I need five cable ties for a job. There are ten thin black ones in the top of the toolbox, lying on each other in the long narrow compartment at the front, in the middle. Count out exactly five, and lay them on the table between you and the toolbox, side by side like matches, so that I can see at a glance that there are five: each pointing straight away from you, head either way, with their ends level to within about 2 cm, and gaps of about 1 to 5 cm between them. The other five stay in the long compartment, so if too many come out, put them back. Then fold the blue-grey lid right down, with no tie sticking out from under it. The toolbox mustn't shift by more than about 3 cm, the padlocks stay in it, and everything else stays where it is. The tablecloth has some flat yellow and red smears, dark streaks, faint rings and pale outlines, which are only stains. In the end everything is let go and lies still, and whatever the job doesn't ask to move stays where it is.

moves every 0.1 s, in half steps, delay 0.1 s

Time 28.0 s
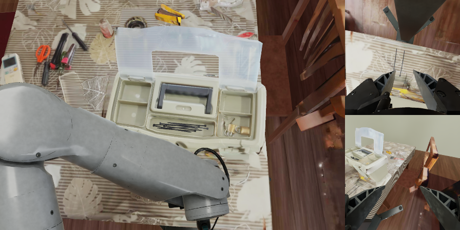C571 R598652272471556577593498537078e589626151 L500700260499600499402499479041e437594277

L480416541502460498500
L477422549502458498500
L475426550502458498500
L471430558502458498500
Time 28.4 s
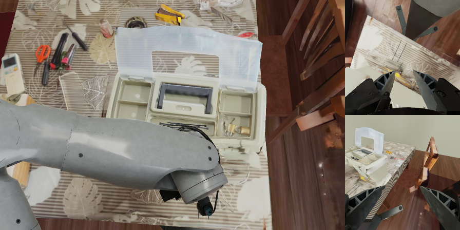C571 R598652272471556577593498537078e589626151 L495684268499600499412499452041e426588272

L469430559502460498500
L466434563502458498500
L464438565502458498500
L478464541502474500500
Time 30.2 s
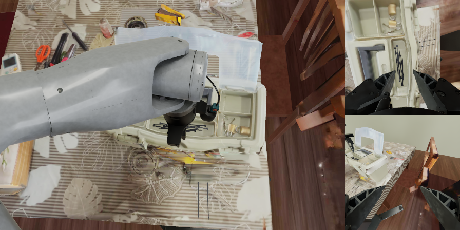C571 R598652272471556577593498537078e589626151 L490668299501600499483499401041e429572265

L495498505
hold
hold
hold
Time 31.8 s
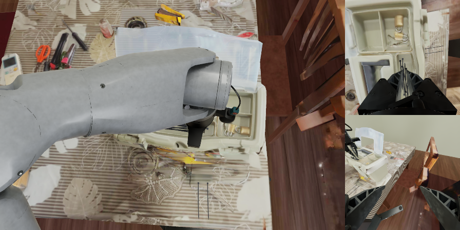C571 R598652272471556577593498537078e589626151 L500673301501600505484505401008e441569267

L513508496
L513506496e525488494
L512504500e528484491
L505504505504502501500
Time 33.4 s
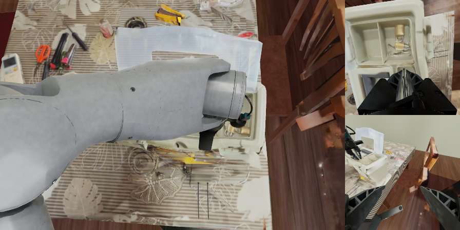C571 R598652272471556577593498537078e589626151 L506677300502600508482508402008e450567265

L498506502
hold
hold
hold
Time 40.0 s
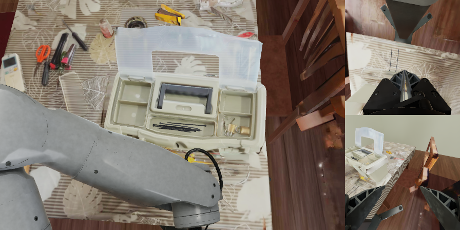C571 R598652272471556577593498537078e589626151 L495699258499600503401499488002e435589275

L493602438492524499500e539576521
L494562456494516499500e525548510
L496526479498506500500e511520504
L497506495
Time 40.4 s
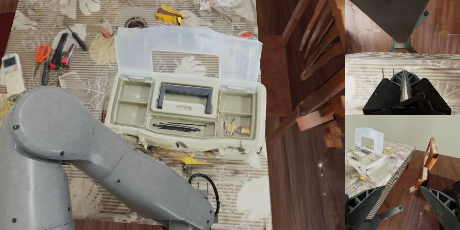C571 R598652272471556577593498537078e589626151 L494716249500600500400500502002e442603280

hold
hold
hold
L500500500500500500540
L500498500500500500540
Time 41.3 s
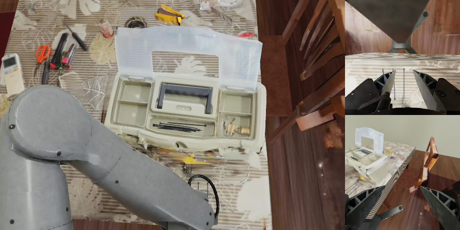C571 R598652272471556577593498537078e589626151 L494712248499600500400499500041e441600279

L500406535502460498500
L498410544503460496500
L494414556503458496500
L493418562502458498500
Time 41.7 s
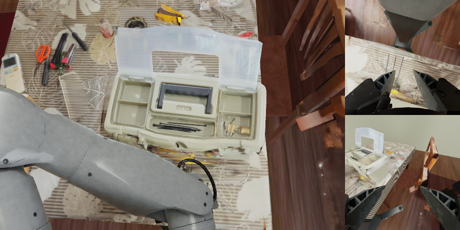C571 R598652272471556577593498537078e589626151 L492695254499600499404499473042e430592275

L491424572502458498500
L491426576503458496500
L488430579504458499500
L488434581504458499500
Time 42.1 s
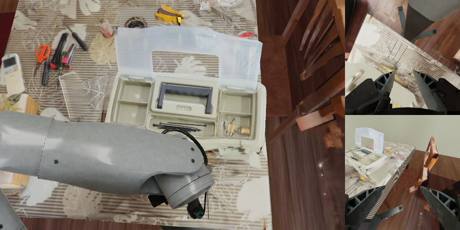C571 R598652272471556577593498537078e589626151 L489678268499600499418499443042e419586268

L488436581502458498500
L485438583502458498500
L492462554502476498500
L498486520502492498500
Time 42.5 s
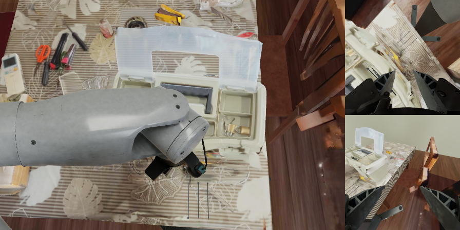C571 R598652272471556577593498537078e589626151 L487668283500600500434500424042e416583265

hold
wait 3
L501500504498496500500e502498500
L508502512496484499500e514488502
L514506525494470499500e528478505
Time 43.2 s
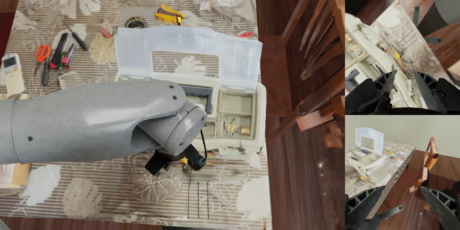C571 R598652272471556577593498537078e589626151 L488668283501600498439499421042e417581265

L513508539496460501500e540468505
L510506557498452502500e546464502
L504502568501450504500e549462501
L495498572507454505500e545466498
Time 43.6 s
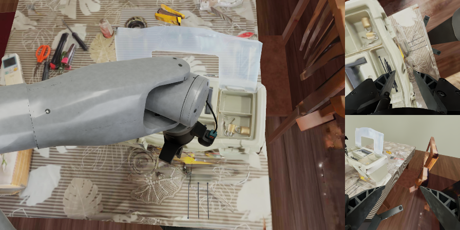C571 R598652272471556577593498537078e589626151 L491669291502600495463497407042e423576266

L493496562509464506500e537472496
L493494541505476505500e525482496
L495498519502490502500e513492498
L497500506
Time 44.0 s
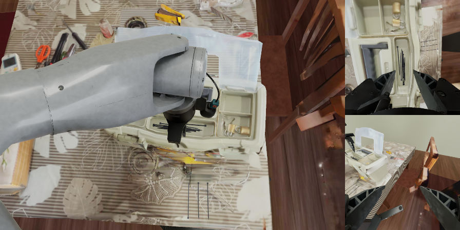C571 R598652272471556577593498537078e589626151 L490668301500600499485499401042e430572265

hold
hold
hold
hold
L491508503502502500467
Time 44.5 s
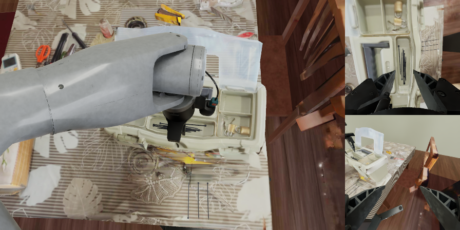C571 R598652272471556577593498537078e589626151 L489668301500600500486500401042e430571265

L483514505504502501467
L479516506504500499479
L481516505
L481516503502500500500e499488492
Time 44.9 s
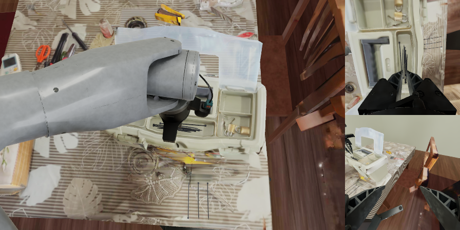C571 R598652272471556577593498537078e589626151 L487670302500600502485502401008e428572265

L485512503e506484491
L485508505504500501500
L487508504
L487510502
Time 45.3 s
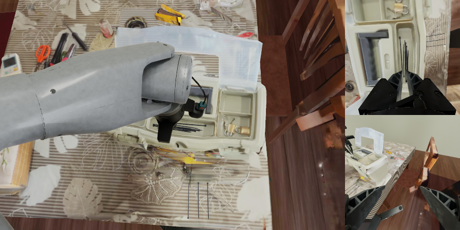C571 R598652272471556577593498537078e589626151 L484673303501600504485504401007e428570264

L489510504502500500500e503492494
L489508502e503490494
L489506502
L491506503502502500500
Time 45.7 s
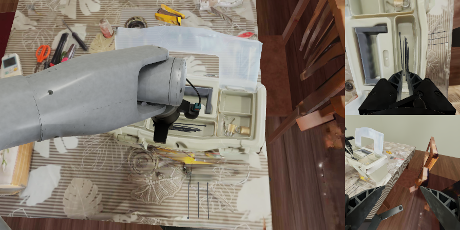C571 R598652272471556577593498537078e589626151 L482674303501600505485505401007e427570263

L491506503
L492506501
L493504503
L493506503502500498500
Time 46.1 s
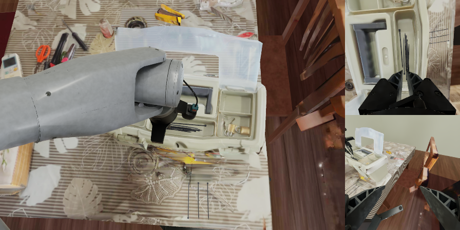C571 R598652272471556577593498537078e589626151 L481675304501600506484506402007e426570263

L494506501
L492506499e503494496
L494506501e507492497
L495504503
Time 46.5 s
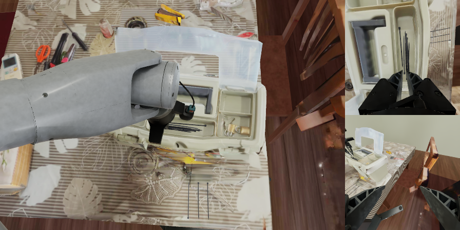C571 R598652272471556577593498537078e589626151 L480676304502600507484507402007e426570262

L500506500
L500508500
L500510500
L498506498
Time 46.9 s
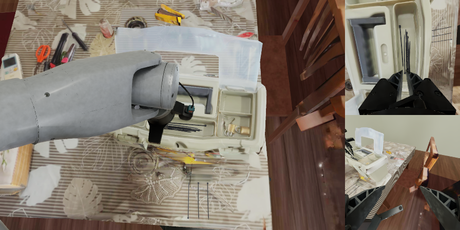C571 R598652272471556577593498537078e589626151 L479678304501600507484507402007e426570263

L500504500
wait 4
L498502500
L498506500
L498508498
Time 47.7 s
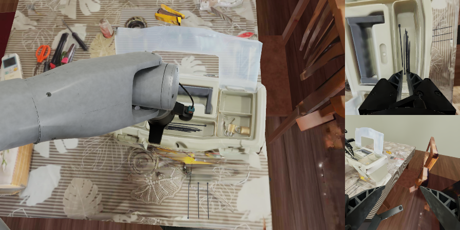C571 R598652272471556577593498537078e589626151 L479678305501600507484507402007e426570263

L498508498
L498508498
L498508498
L498506498
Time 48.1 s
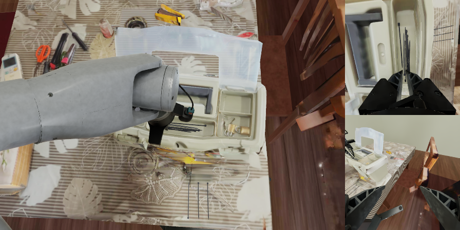C571 R598652272471556577593498537078e589626151 L479680304501600507484507402007e426571263

L498506498
L498506500
L498504500
L498504500
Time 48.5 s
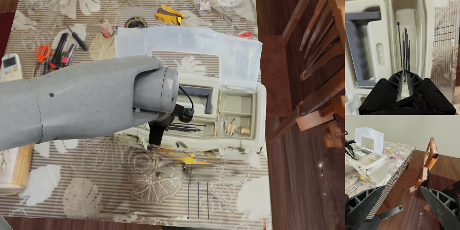C571 R598652272471556577593498537078e589626151 L479680304501600507484507402007e426571264

L498504500
L498504500
L498504500
L498504500
L498504500
L498504500
L498504500500500500495
L498504500500500500495
L498502498
hold
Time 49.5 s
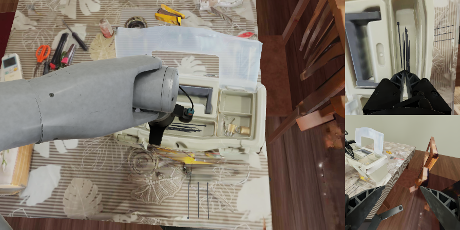C571 R598652272471556577593498537078e589626151 L479680304501600507484507402002e426571264

hold
L498502500500500500507
L498496500
L498490498
L498480500
L500474500
L502466502
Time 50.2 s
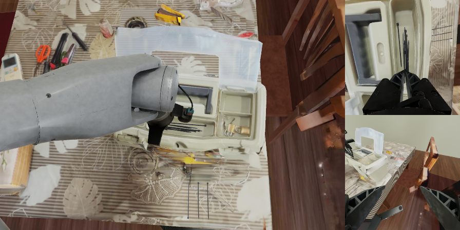C571 R598652272471556577593498537078e589626151 L479678304501600507484507402002e426569262

L502460502
L502452502496500501500
L499448504491500503500
L501466508
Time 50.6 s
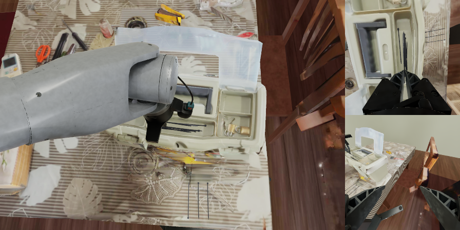C571 R598652272471556577593498537078e589626151 L479670303501600504484504401002e426567260

L501488506
hold
hold
L508500491498506498500e496502499
L522504469497526495500e489508502
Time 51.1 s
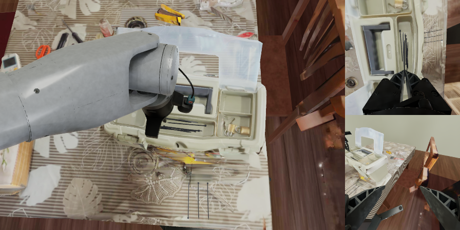C571 R598652272471556577593498537078e589626151 L479668304500600503483503402002e427565259

L539508442493550493500e482516507
L545508417489570492500e476524510
L541504406491584494500e472528509
L529498408496590497500e470530509
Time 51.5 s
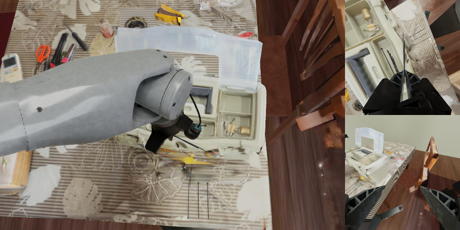C571 R598652272471556577593498537078e589626151 L486669292504600498445500416002e424568260

L516492420502586500500e470530507
L505490440506576501500e473526503
L499490461506560503500e479522502
L498492479506536503500e487514502
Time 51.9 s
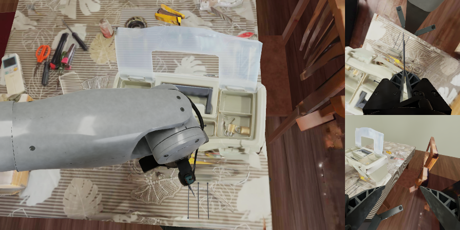C571 R598652272471556577593498537078e589626151 L488668278500600498408500461002e419573262

L501496492502514500500e494506501
hold
hold
hold
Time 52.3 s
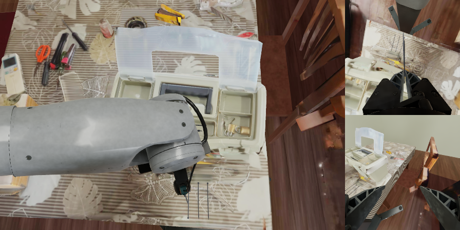C571 R598652272471556577593498537078e589626151 L488667277500600500404500472002e418576263

hold
L500514502e501506504
L501552508502504500500e513520521
L498602510501510504500e528538537
L494642499499518506500e544554550
L493662481497524506500e549568553
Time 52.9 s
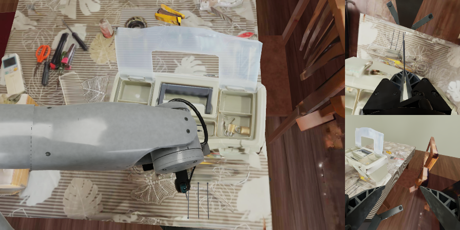C571 R598652272471556577593498537078e589626151 L488680280500600503403500477002e421580267

L493664460495528503500e550576550
L494648444494530501500e548576541
L494616442494528499500e539564529
L496572457494518499500e525540517
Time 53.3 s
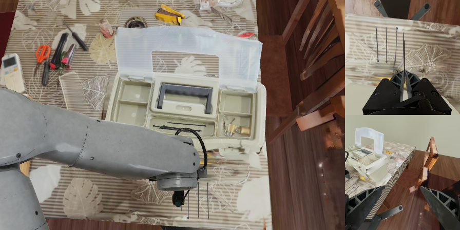C571 R598652272471556577593498537078e589626151 L488710273500600502400500497002e430593275

L496530479496506501500e511518506
L499508496
hold
hold
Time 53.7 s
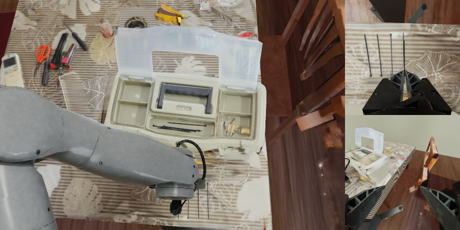C571 R598652272471556577593498537078e589626151 L487716269500600500400500502002e433598277

hold
L500498498500500500514
L500498500500500500512
L501494504500500500508
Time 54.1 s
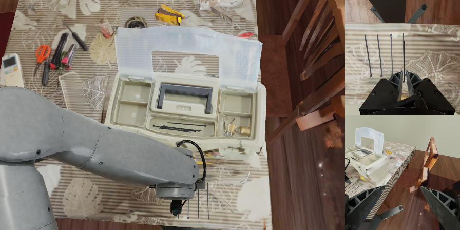C571 R598652272471556577593498537078e589626151 L488716269500600500400500502010e433598277

L500492510
L500494512
L498498510
L500498510
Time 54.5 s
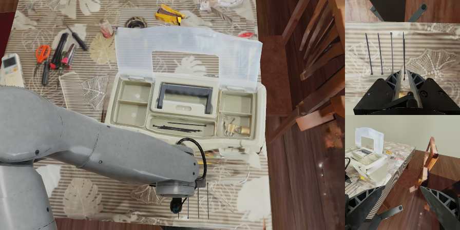C571 R598652272471556577593498537078e589626151 L488716270500600500400500502014e432597277

L500498510
L500498510
L499498508
L498498510
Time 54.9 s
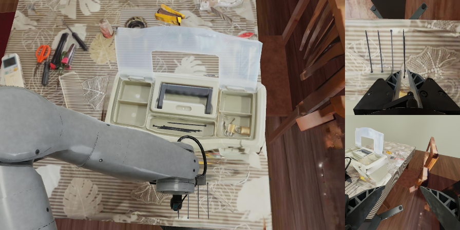C571 R598652272471556577593498537078e589626151 L488715272500600499400500502014e432597277

L498498510
L500498510
L501500508
L499500506
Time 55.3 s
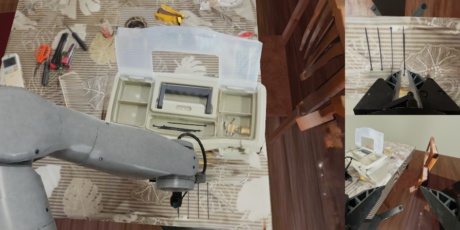C571 R598652272471556577593498537078e589626151 L488715273500600500400500502014e432597277

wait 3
L500502502
L500504502500502500500
L500506500
L500508498
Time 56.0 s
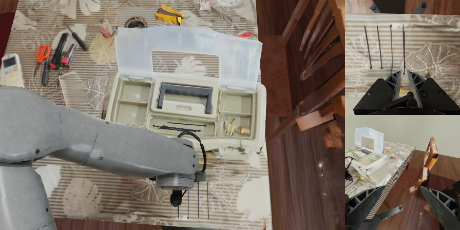C571 R598652272471556577593498537078e589626151 L488716274500600500400500503014e432597277

L500510498
L500506500
L500504500
L500504500
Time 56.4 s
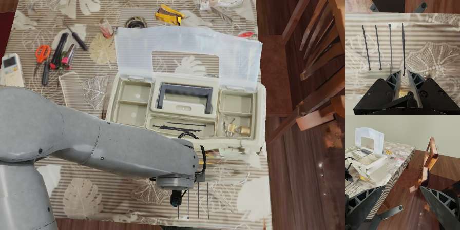C571 R598652272471556577593498537078e589626151 L488717274500600500400500503014e433598277

L500504498
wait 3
L500502500500502500495
L500502500500502500495
L500502500500500500495
L498502498500500500495
L498502498500500500495
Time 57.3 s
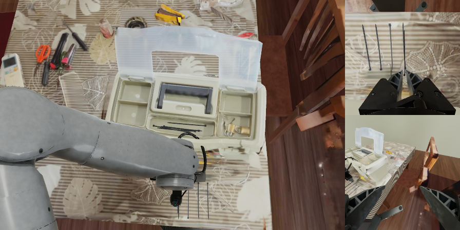C571 R598652272471556577593498537078e589626151 L488717274500600500400500504005e433598277

hold
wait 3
L498496498500500502507
L498490498
L500472500
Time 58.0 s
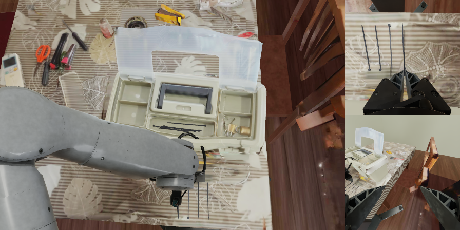C571 R598652272471556577593498537078e589626151 L488717274500600499400500503002e433597277

L504454503
L503466505
L504486503
hold
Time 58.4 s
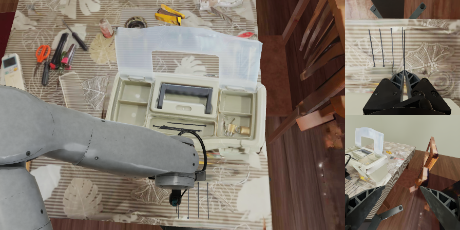C571 R598652272471556577593498537078e589626151 L488711274499600500400499504002e431594276

hold
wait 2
L487510494500496498500e490506498
L459532478500492498500e474516495
L448540470500490502500e472520495
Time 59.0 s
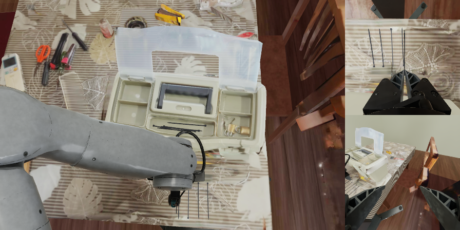C571 R598652272471556577593498537078e589626151 L486712273501600501400501502002e430594276

L468524476498494502500e486512498
L494508491
hold
hold
